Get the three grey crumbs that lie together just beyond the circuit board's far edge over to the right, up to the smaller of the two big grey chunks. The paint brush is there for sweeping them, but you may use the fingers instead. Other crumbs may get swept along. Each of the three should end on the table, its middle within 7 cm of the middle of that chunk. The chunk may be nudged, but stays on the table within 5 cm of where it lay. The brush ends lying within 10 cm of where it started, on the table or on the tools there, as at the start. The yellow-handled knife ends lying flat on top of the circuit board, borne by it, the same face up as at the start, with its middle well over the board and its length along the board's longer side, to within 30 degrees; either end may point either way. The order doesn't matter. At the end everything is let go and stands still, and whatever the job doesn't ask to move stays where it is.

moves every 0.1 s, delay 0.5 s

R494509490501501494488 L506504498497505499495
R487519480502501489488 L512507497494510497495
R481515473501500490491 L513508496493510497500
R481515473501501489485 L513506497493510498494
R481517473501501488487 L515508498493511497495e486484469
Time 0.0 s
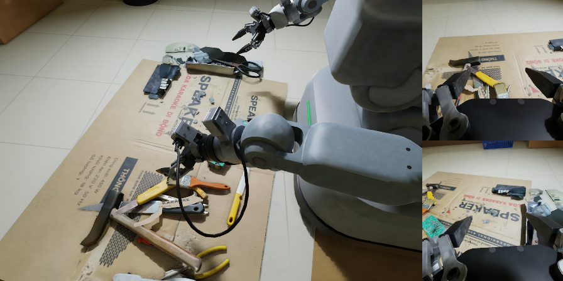C552 R516628465418557492491502600102e654537470 L463630344424558530536498593102e601573283

R480514473501500490491 L514508497493511497500e484483470
R480515474501501490485 L513508498493511497494
R481518473501501488487e456532507 L514508498493511497495
R481517474501501489491e441515536 L513507497494511498500
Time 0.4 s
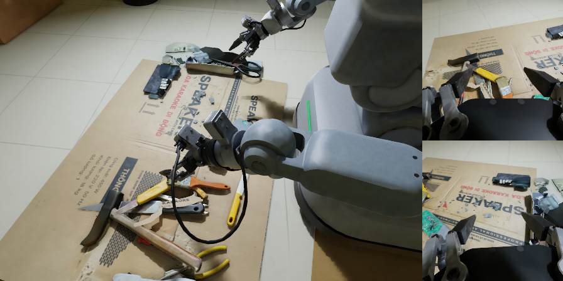C552 R513636459428569496494500600088e648545471 L466633342430562534547504588097e598570276

R481517477503500489485 L513507497493511497494e482482476
R483521475503499487487 L515508497493511497494e479482476
R482519476503499488491e423504526 L513507499494511498500
R481518479504499489486 L514507499493511497494
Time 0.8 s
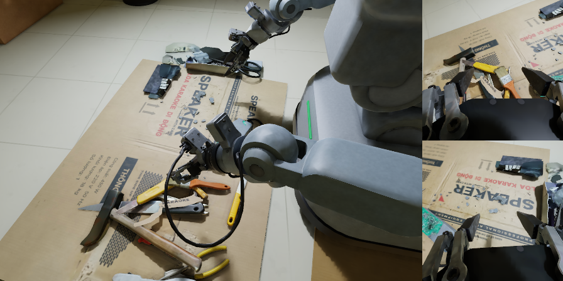C552 R507644449442581498497500600071e636558471 L472636341438569538560510579090e592563265

R480519478503500488488 L514508497493511497495
R482519478502500489491e432505497 L512506497494510498500
R480519481503500489485 L513507497493511497494e478485486
R482522481504501487487 L514508497493512497495e475484486
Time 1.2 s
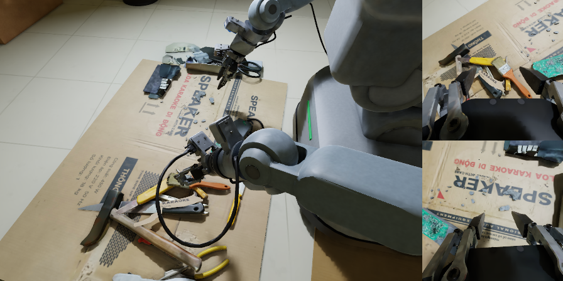C552 R502652439458591501499499600055e609563484 L478639339447575540572515568083e586557256

R482520481503501489491 L512507497493511498500
R483523485503501490500 L513508498494510497494
R486528487503501488500e443494476 L513508498494510497494
R486530486504501488500e440490472 L512508496493510497500
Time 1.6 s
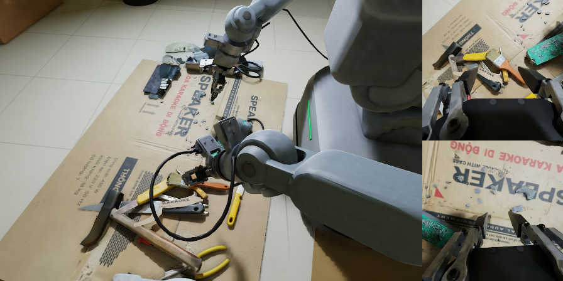C552 R496660430475597503500496600040e582565485 L483643337456581539582518555078e579551251

R487517497504501494500 L508505497495506498500
R493506504 L510506497494509498495
R499502505e488488505 L517510495492514497495e478491495
Re484484506 L519512494490516496492
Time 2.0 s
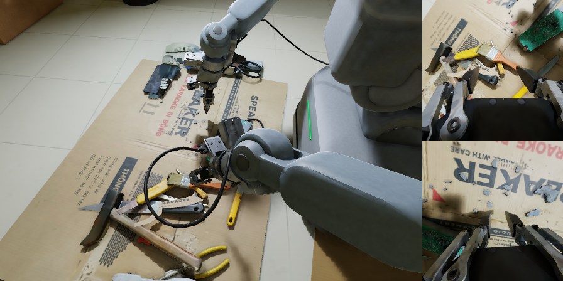C552 R491670421493600505501495600030e560567477 L489646336465586538590519539071e571547247

R498499504 L519512494489516495494
R499500503 L519511496490515495491
Re489488503 L518511494490515496494
Re485484504 L519513494490516496491
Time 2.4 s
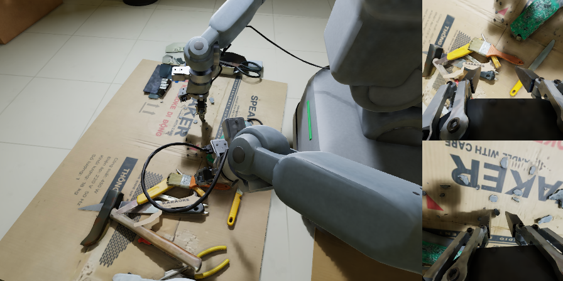C552 R488676418501600508501492600030e546564471 L493649335473590533595519525066e565545246

R498499504 L518514495490516496494
R499499503 L517515496491515496494
Re490489502 L515515497492512496500
Re487486502 L511513498494509497500e497513509
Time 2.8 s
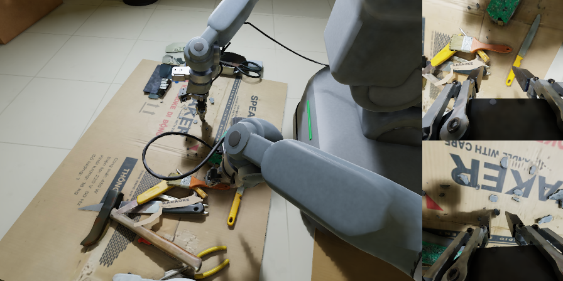C552 R488676418501600508501492600030e542561472 L501653332486596524599515500056e557544246

R498499503 L509511499496507498500e502513508
L508510499497506498500
L506509499497505498500
Re488488499 L505507500497504499500
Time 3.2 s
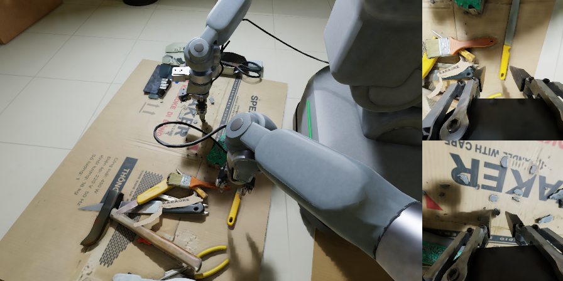C552 R488676418501600508501492600030e538557473 L509659329495599512597508476048e551546248

Re486485499 L504506499498503499500e505510506
R497498503 L505506499498503498500e507511506
L505507499498503499500
L503505500498503499500
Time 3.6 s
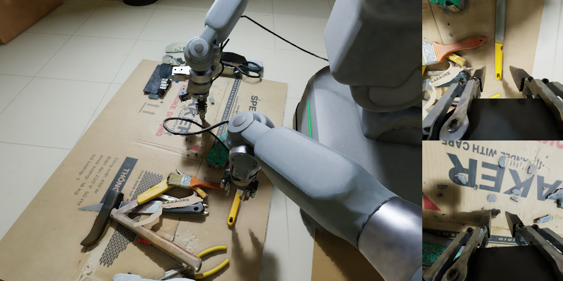C552 R487676419501600509501491600030e535553474 L512664328499600506594503466047e550550251

Re494493499 L503503500
Re494493499 Le503503502
Le505502501
hold
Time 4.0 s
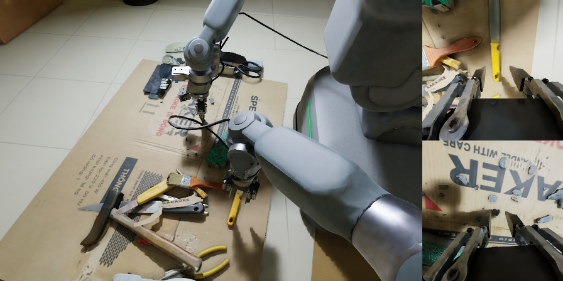C552 R487675419501600509501491600030e532550474 L513666328500600502592501461047e550553253

hold
hold
hold
R502504498
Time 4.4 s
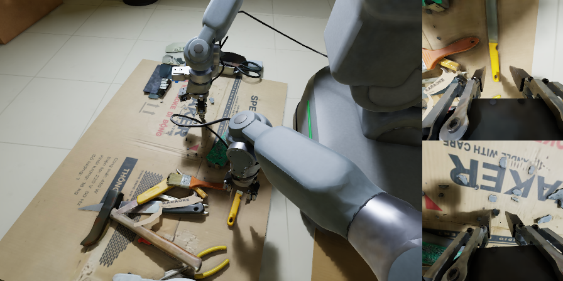C552 R487675419501600509501491600030e531549473 L514667328501600500591499459047e551555254

R504506498
R506507498
R506508500e495497497
R504506500e493495497
R500505503
R498506503
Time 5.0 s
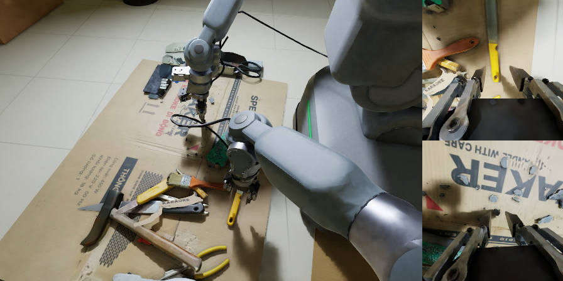C552 R488676418501600508501492600030e530549473 L514667328501600501591499459047e551555254

R500505502
R501503502
R501502502
R501502502
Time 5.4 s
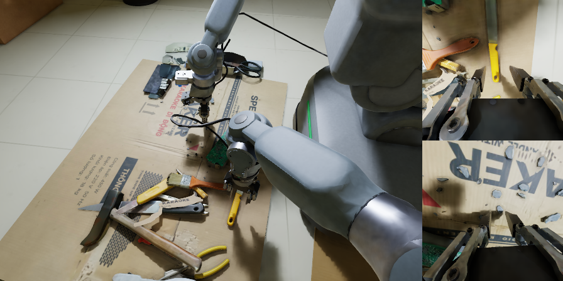C552 R489679417501600508501492600030e529548472 L514667328501600501591499459047e551555254

R501502502
R501502502
R501502502
R501502502
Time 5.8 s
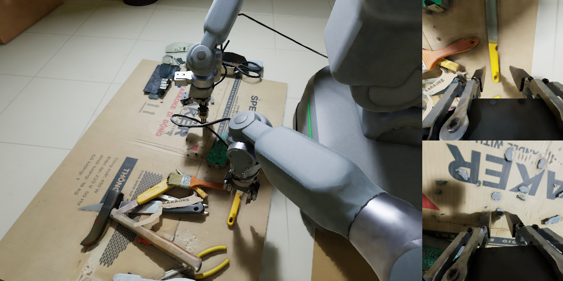C552 R489679417501600508501492600029e529548472 L514667328501600501591499459047e551555254

R501502502
R501502502
R501502502
R501502502
R501502502
R501501502
R501500502
R501501502494500500500
R501502501488500500500
R501502504492500500494e502490512
R501501504499500500494e495491502
R502502504501500500489
R501502503501500500489
R502502502500500499489
R502502501500500499491
R501501499500500500492e494495497
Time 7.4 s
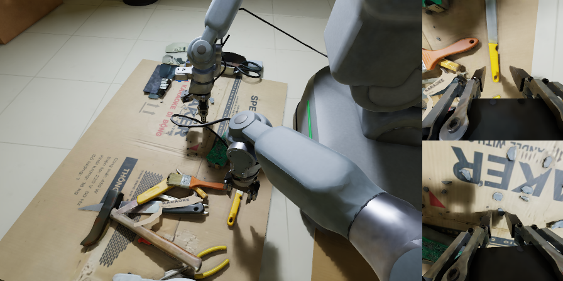C552 R489679416500600497501503600026e531546476 L514667328501600501591499459047e551555254

R502501499500500500494e494495497
R502493499500500500495
R502486500500500500495
R500488500500500500504
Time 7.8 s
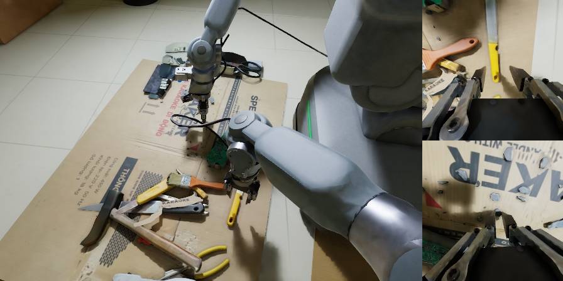C552 R489680418500600498500502600013e529545475 L514667328501600501591499459047e551555254

R498495500
hold
hold
hold
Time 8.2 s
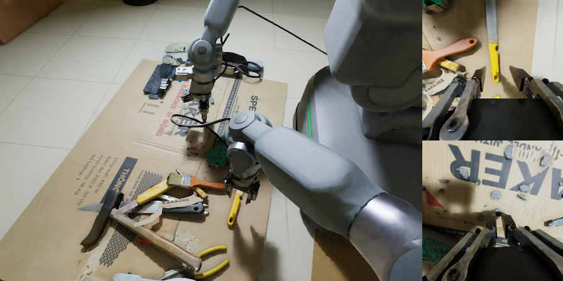C552 R490678417501600498501502600011e528543475 L514667328501600501591499459047e551555254

hold
R507499513
R514499527
R516500531
R517500529
R518500528
R517500529
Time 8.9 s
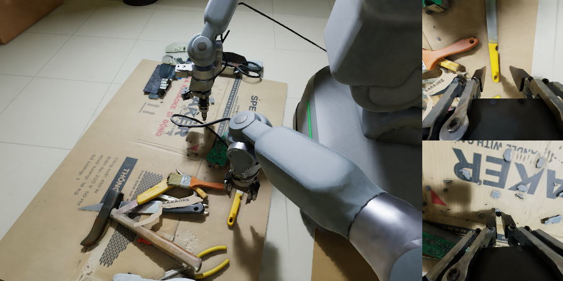C552 R490676418501600498501502600011e529542477 L514667328501600501591499459047e551555254

R513506521
R509513514
R507511509500500500514
R505505506501500499512
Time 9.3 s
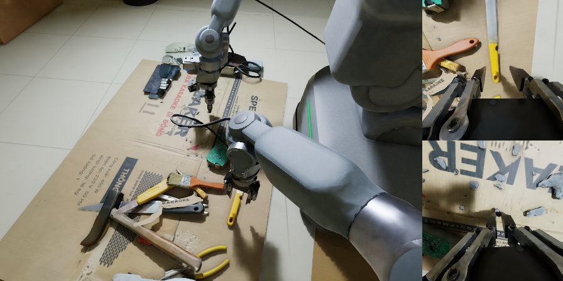C552 R496676429501600498501502600011e534539485 L514667328501600501591499459047e551555254

R501501502500500500509e497497499
hold
hold
hold
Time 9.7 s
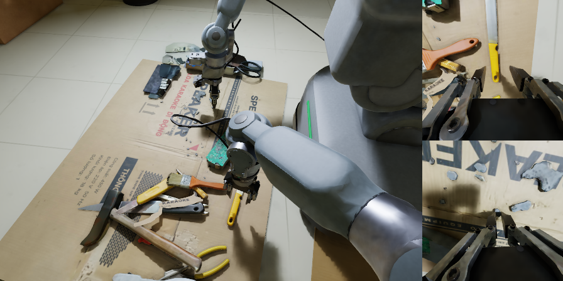C552 R500679437500600498501502600012e538537489 L514667328501600501591499459047e551555254

hold
R498492492
R496484485
R492488471498499500500
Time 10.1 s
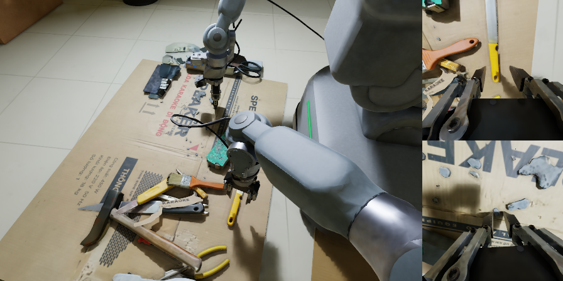C552 R501679438501600498501502600022e538537489 L514667328501600501591499459047e551555254

R489495464497499500500
R491499470
R492501474498500500500
R492502473
R492501473498501500500
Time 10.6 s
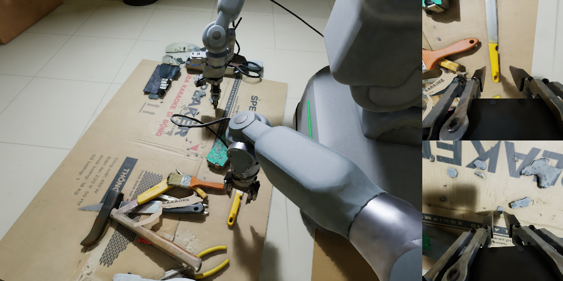C552 R500676434501600498501502600022e537536488 L514667328501600501591499459047e551555254

R496500485
R497501490
R497501488499500500500
R496501485
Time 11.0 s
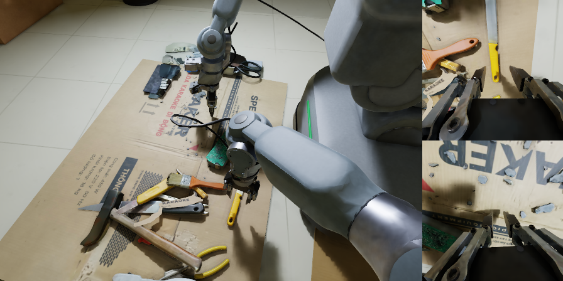C552 R496675422501600495500505600022e532539483 L514667328501600501591499459047e551555254

R497501490
R498501491
R498500492
R498500493e494498495
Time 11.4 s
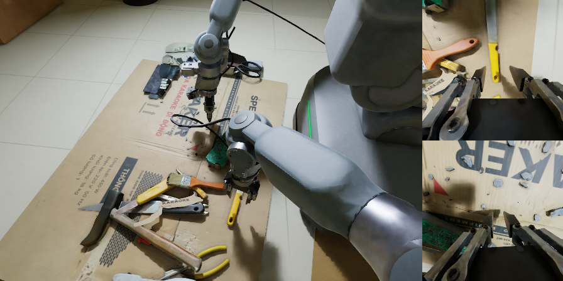C552 R494675415501600493501507600022e530541479 L514667328501600501591499459047e551555254

R498501493499500500500e494497495
R497501494
R497500498
R499500500
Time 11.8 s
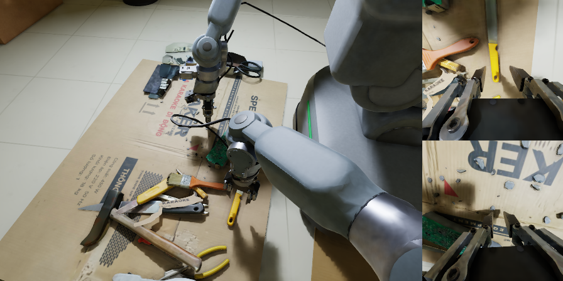C552 R493676410501600492500508600022e528542476 L514667328501600501591499459047e551555254

hold
hold
hold
hold
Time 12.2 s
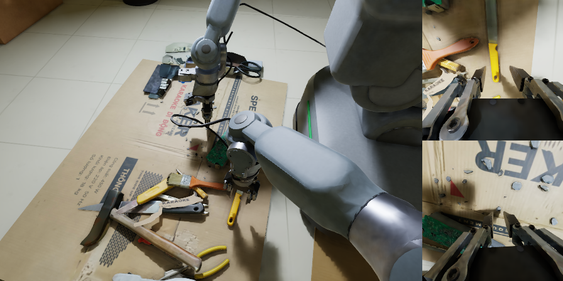C552 R492676407501600491500509600022e526542475 L514667328501600501591499459047e551555254

R499503502
R499506502
R500508501
R503507500
R502506500
R501505500
R502505499
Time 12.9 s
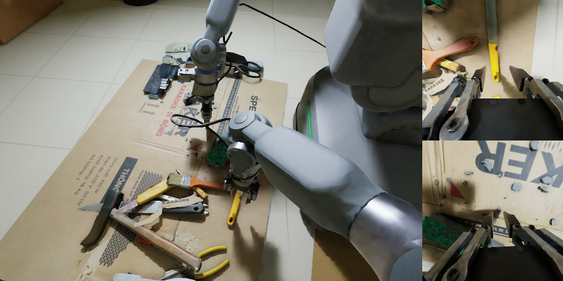C552 R492676408501600491500509600022e526542474 L514667328501600501591499459047e551555254

R502504499
R502502499
R502501499
R502502499
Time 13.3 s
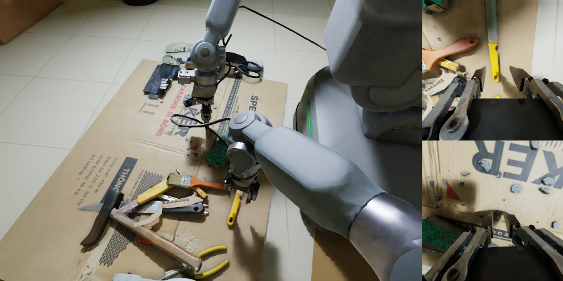C552 R491678408501600491501509600022e526543473 L514667328501600501591499459047e551555254

R502502499
R502501499
R502501499
R502502499
R502502499
R502501499
R502501499
R502502499
R502502499
R502502499
R502502499
R502502499
R502502499
R502502499
R502502499
R502502499
R502502499
R502502499
R502502499
R502502499
R502502499
R502502499
R502502499
R502502499
R502501499
R502500499
R502501499505500500500
R502502500510500500500
R502502496506500500494
R502503497501500500494
R502503502500500499489
R502502501500500499490
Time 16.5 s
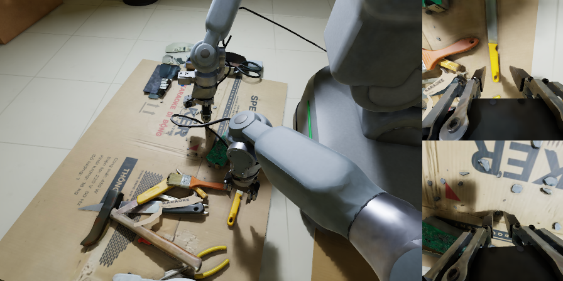C552 R491679409500600495501505600022e526544472 L514667328501600501591499459047e551555254

R501502500500500500492
R502502500500500500494
R502501500500500500495
R502501500500500500495
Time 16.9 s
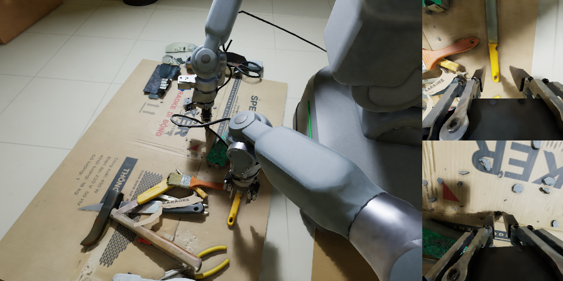C552 R491680408500600500501500600017e524544469 L514667328501600501591499459047e551555254

R503493499500500500495
R503485499500500500504
R501488499
R498495498
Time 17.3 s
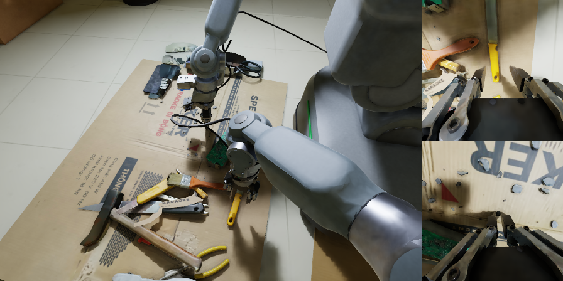C552 R491680408500600500501500600009e524544469 L514667328501600501591499459047e551555254

hold
hold
R501499514
R502499529
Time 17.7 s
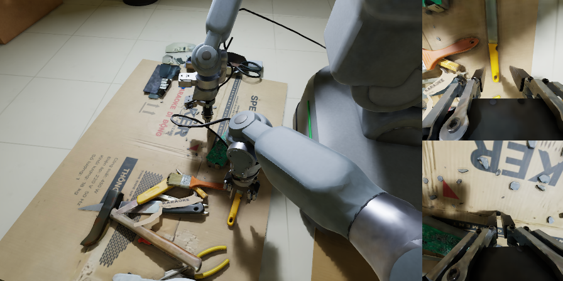C552 R492677408501600500501500600009e524543470 L514667328501600501591499459047e551555254

R502500531
R503500529
R504500530
R503500530
R503500530
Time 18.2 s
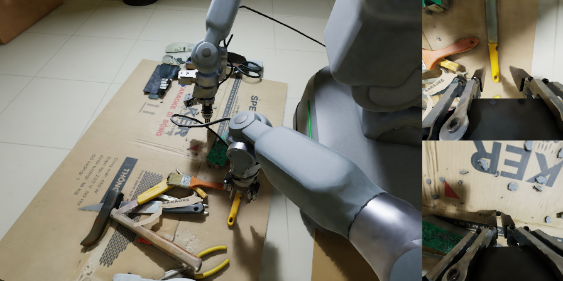C552 R492676411500600500501500600009e525542473 L514667328501600501591499459047e551555254

R503500531
R503501530
R502507520
R501512511
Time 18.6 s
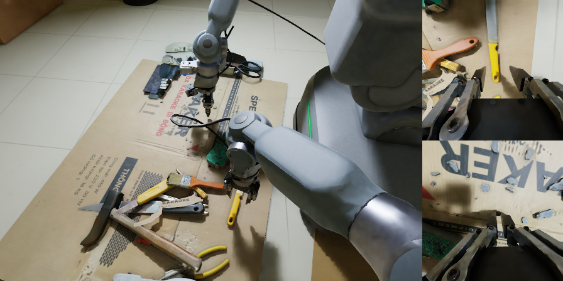C552 R493676424500600500501500600009e529538480 L514667328501600501591499459047e551555254

R502510508500500499514
R503505503500500499512
R501501500500500500509
hold
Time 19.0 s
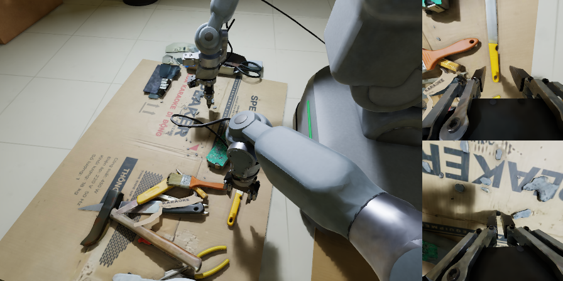C552 R494677435500600500501500600009e533536485 L514667328501600501591499459047e551555254

hold
hold
hold
R498493488
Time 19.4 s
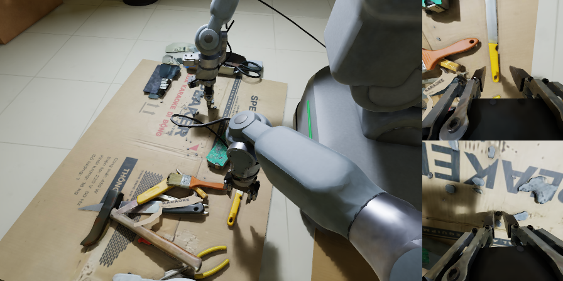C552 R494679437500600500501500600020e533536485 L514667328501600501591499459047e551555254

R494485478
R488487465
R485494463500499501500
R488499466
R493500480
R493500485501501500495
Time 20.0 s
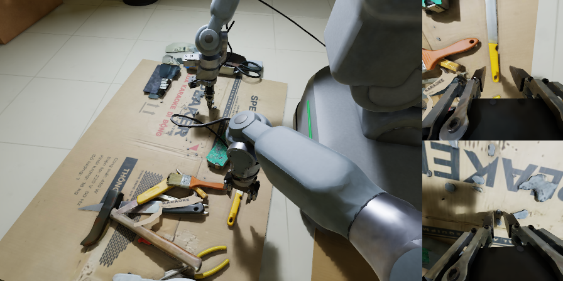C552 R494678436501600501501499600020e532537484 L514667328501600501591499459047e551555254

R493501485501501500495e490502486
R493500481
R495500489
R494500493
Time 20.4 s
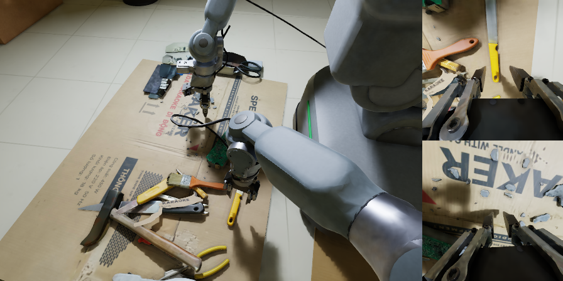C552 R490676422501600500500500600020e527538478 L514667328501600501591499459047e551555254

R495500492
R496500492
R497500493
R497500493
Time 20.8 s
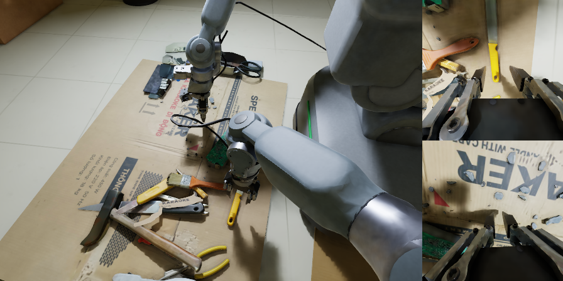C552 R488676416501600501500499600017e524540473 L514667328501600501591499459047e551555254

R496500493e494498492
R498500496e495497494
R498499500
R498499501
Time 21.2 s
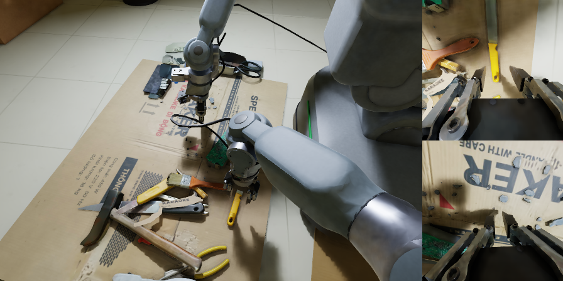C552 R487676413501600501500499600016e522540470 L514667328501600501591499459047e551555254

hold
hold
hold
hold
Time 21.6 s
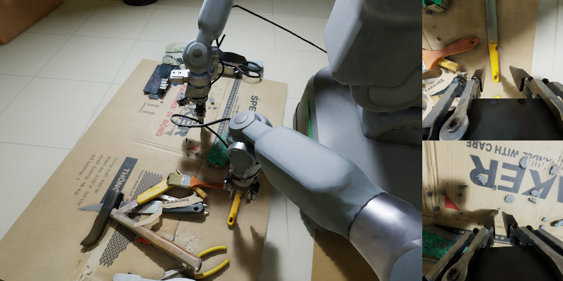C552 R486676410501600501501499600016e521540468 L514667328501600501591499459047e551555254

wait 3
R499505501
R499510501
R501510501
R503508501
R501506500
R501505500
R502503500500500499495
R502502500500500499495
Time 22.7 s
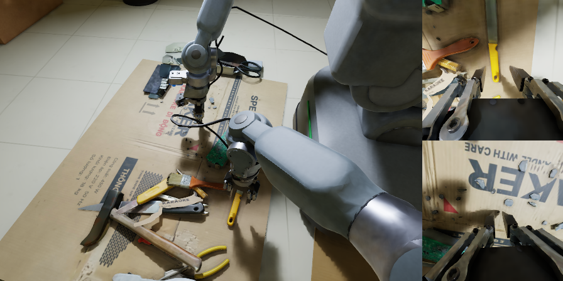C552 R485678411500600501501499600016e521541468 L514667328501600501591499459047e551555254

R502502500500500500495
R502502500500500500495
R502502500500500500495
R502502501500500500495
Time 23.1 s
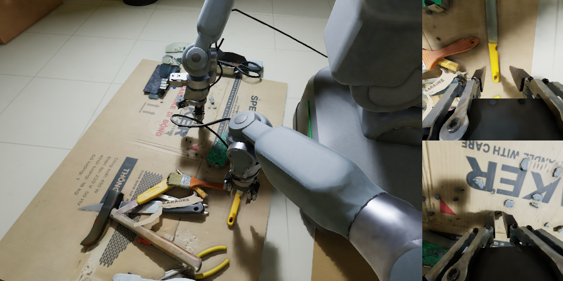C552 R485680411500600501501499600016e521542467 L514667328501600501591499459047e551555254

R502502501500500500495
R502501501
R502501501
R502501501
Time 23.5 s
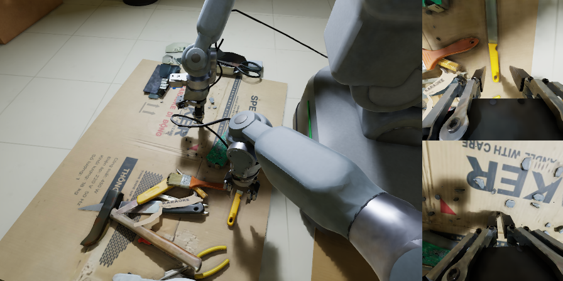C552 R485680411501600501501499600008e521542466 L514667328501600501591499459047e551555254

R502493501501500500508
R502485501
R499487498
R498494498
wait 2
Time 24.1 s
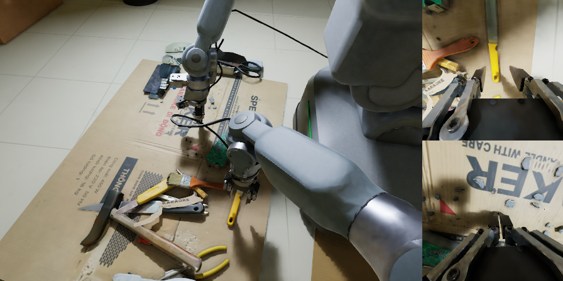C552 R485680411501600501501499600005e521542467 L514667328501600501591499459047e551555254

hold
hold
R501499514
R503499529
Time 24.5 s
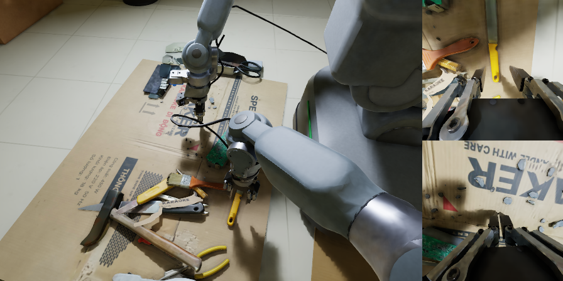C552 R486676411500600502501498600005e521540469 L514667328501600501591499459047e551555254

R503500530
R505500529
R506500529
R504500530
R503501524
R503500519
R504501520
